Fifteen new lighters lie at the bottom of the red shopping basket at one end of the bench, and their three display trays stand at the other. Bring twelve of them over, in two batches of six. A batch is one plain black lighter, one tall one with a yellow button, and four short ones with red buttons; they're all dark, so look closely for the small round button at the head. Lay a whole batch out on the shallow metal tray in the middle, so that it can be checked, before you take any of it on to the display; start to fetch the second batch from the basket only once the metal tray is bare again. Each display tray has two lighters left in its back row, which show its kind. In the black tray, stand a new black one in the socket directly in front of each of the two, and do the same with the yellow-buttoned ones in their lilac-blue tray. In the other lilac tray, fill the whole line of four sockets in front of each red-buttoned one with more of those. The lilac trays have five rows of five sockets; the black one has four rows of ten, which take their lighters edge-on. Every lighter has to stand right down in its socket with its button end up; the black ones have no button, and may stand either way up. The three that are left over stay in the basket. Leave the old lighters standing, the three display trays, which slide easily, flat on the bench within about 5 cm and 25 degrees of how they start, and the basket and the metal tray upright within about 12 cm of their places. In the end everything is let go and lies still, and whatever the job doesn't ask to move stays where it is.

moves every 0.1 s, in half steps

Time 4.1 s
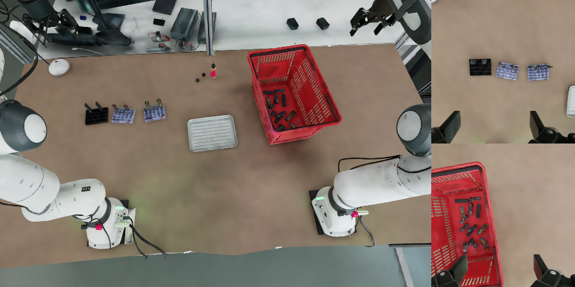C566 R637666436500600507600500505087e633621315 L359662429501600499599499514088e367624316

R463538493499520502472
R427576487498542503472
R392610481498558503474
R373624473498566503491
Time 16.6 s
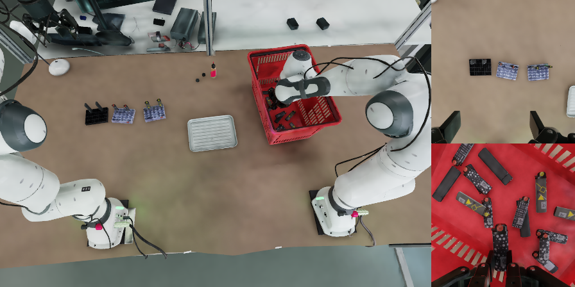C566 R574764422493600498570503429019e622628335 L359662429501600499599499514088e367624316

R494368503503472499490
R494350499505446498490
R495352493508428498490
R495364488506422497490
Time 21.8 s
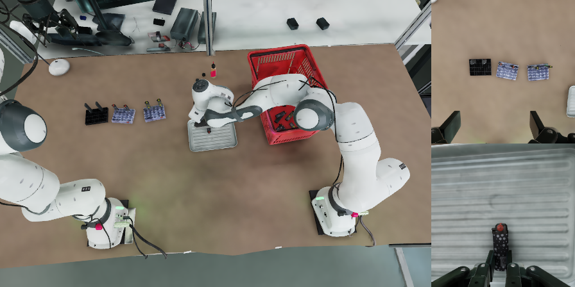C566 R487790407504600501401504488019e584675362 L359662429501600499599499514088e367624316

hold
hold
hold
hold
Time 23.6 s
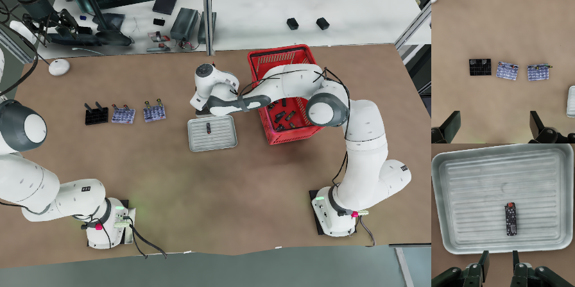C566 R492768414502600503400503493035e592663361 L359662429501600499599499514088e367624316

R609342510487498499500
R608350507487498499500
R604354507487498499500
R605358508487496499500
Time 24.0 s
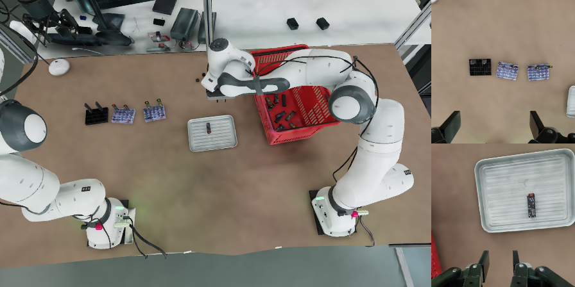C566 R506744420502600501400502495035e603650357 L359662429501600499599499514088e367624316

R606360511486496501500
R612368516486496501500
R616376521486496504500
R627392527486496504500
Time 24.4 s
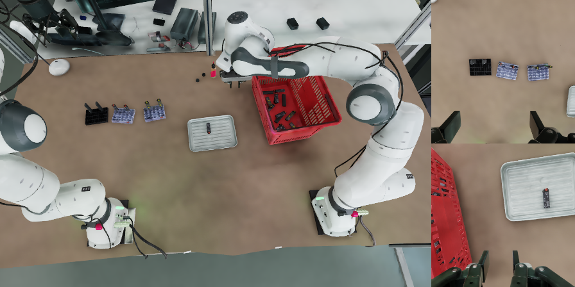C566 R522725427503600498400502497035e612641352 L359662429501600499599499514088e367624316

R634404531486496504500
R643432536486496504500
R648454538487496507500
R648490538487496507500
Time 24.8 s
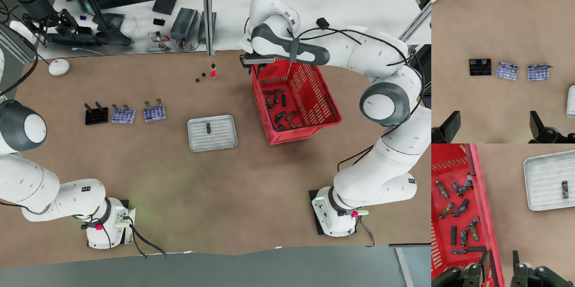C566 R544715437502600496400502498035e620636349 L359662429501600499599499514088e367624316

R648516538487496507500
R636552534487496507500
R623578534488496509500
R598606529490496510500
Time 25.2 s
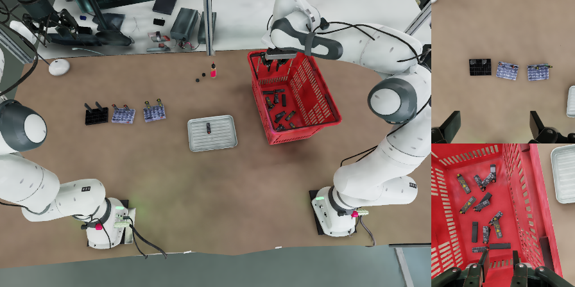C566 R565721444503600492400503499035e627635349 L359662429501600499599499514088e367624316

R580626524491496511500
R557644520490496513500
R546656521490496513500e540548559
R540658522491496511500e542560569
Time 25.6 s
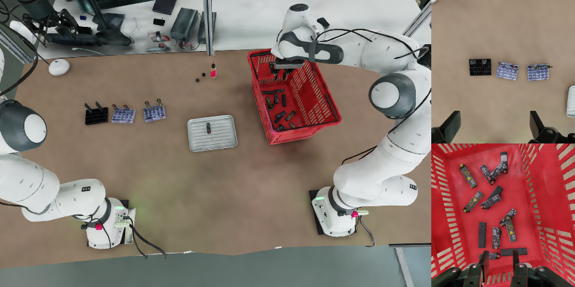C566 R579744448501599488400501501035e632639354 L359662429501600499599499514088e367624316

R540658527492496510500
R533648527492498510500
R527638526492498510500
R515622522495498509500
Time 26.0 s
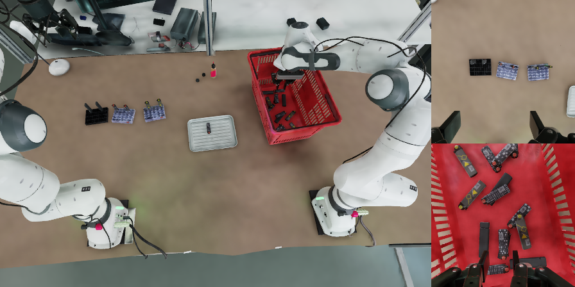C566 R585764450499599485400499502035e637647363 L359662429501600499599499514088e367624316

R505608519499496506500
R497588517500496504500
R492576514500496504500e514554537
R490558513e513548530
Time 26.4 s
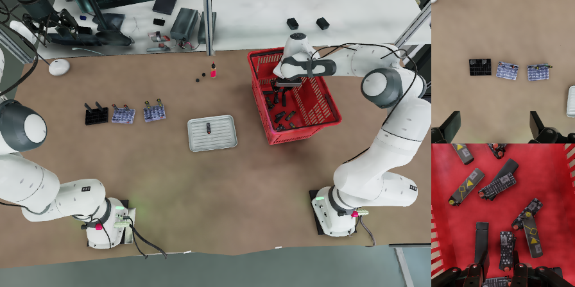C566 R588780450498599484400498501035e639655368 L359662429501600499599499514088e367624316

R490546515
R488526514
R490514515
R490506515
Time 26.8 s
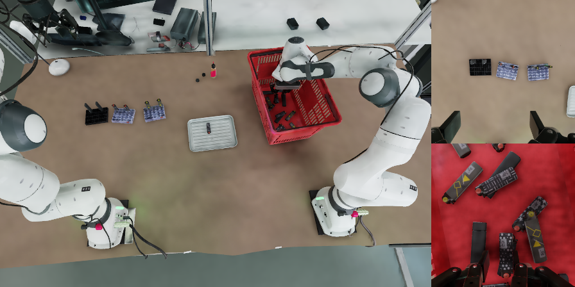C566 R587784450498599484400498500035e639658370 L359662429501600499599499514088e367624316

R490502513
R490502513
R491504511
R492504510
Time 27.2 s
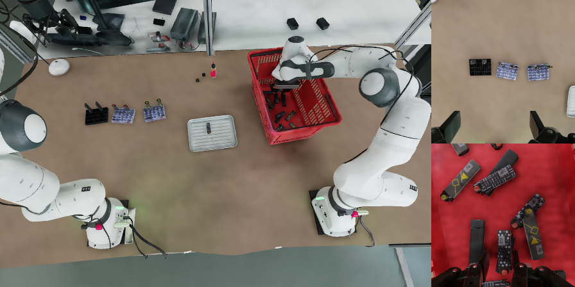C566 R587784451497599485400497500035e640658371 L359662429501600499599499514088e367624316

R496506507
R498504503
hold
hold
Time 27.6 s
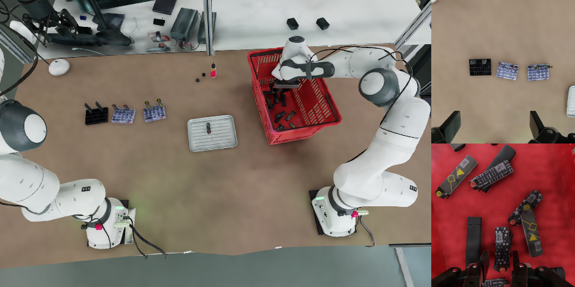C566 R586785453496599485400496501035e640660372 L359662429501600499599499514088e367624316

R500496496
R503496495
R503496495
R505498496
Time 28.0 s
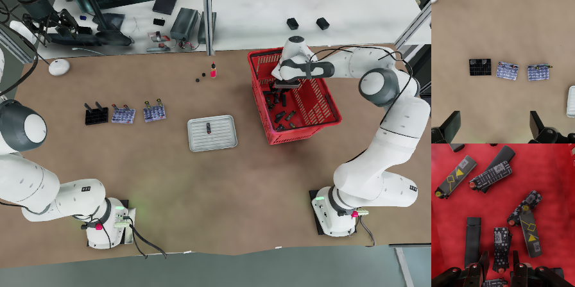C566 R586785452496599484400496501035e640660372 L359662429501600499599499514088e367624316

R505498496
R504496497
R504496497
R503496499
R499500497
R497502496
R497506496
R497508496
R497512496
R496514495
R496516495
R496518495
R496520495e507514508
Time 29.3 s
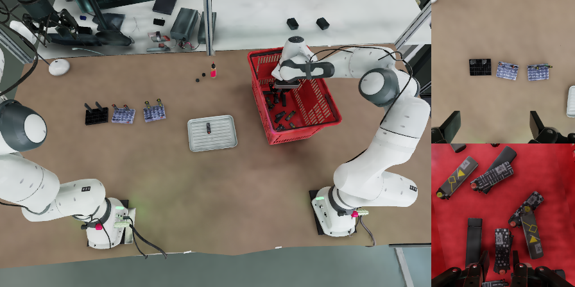C566 R586785452496599484400496501034e640660372 L359662429501600499599499514088e367624316

R495522497e507516508
R493520496
R493518496
R494514499
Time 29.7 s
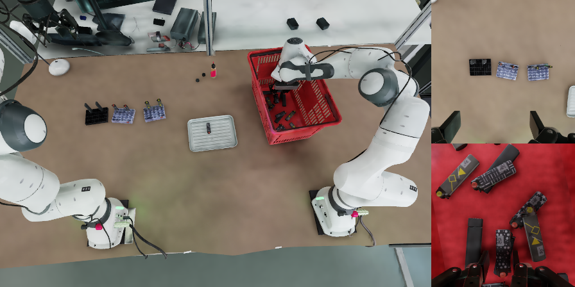C566 R586787452498599484400498499034e641661372 L359662429501600499599499514088e367624316

R494510499
R494510499
R492510498
R494510499
R494508499
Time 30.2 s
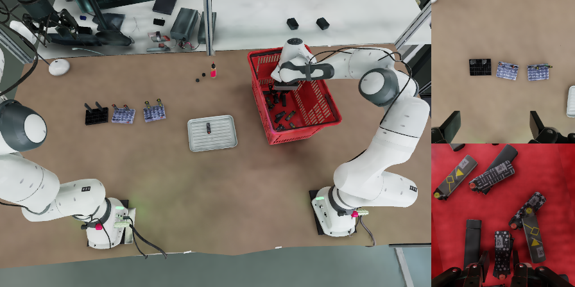C566 R586787451497599484400497500034e641661372 L359662429501600499599499514088e367624316

R496504503502502501465
R497500505502502501465
R497498505502502501467e508506502
R498500503502502501481e510506503
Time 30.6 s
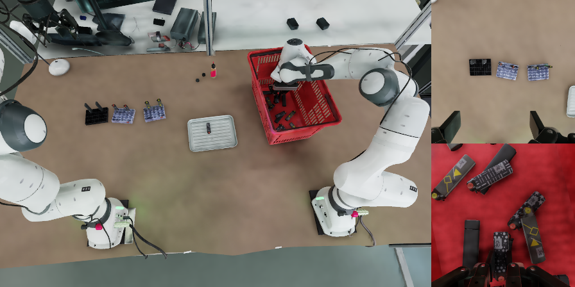C566 R586788451497599484400497501019e642662373 L359662429501600499599499514088e367624316

R499462502500500500481
R500424500500500500481
R503398499
R508382493
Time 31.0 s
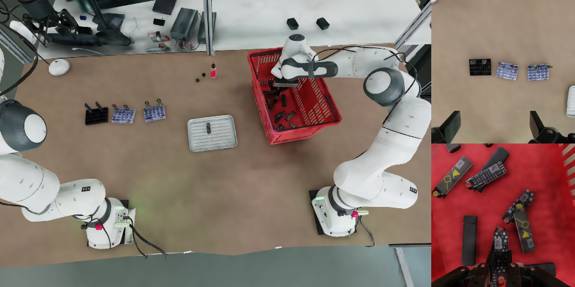C566 R584780454494599486400494502019e644660371 L359662429501600499599499514088e367624316

R512388486497498494490
R511400481496500495490
R508422477495500497490
R506438476494500499490
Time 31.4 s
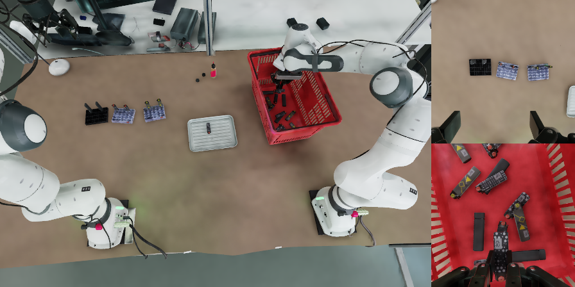C566 R585768455496599487400496502019e644655368 L359662429501600499599499514088e367624316

R506458476494498499490
R506472476494498499490
R505480475494498499490
R505482475493498501490
